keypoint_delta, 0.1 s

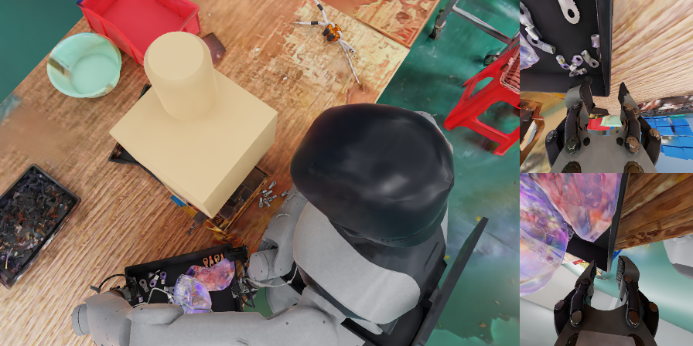R -65 1270 -59, -40 85 -35, 85 49 20, 36. L -428 1258 -42, -4 97 25, -97 2 -23, 42. Camera 1350, 0 97 26, 100 0 0

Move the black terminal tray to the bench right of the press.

R495517493505503502498498500 L499518503504501499495502496
